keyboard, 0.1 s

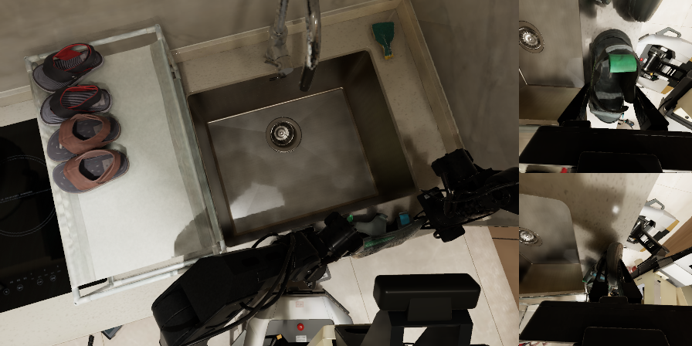R 388 784 4, -18 96 -22, 41 -13 -90, 14. L 140 785 -61, 20 98 3, 31 -3 -95, 64. Camera 1054, 3 99 15, 100 -3 0

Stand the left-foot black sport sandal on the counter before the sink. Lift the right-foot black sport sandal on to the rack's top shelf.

R> r10 x14 L> a2 r12 s1 x40
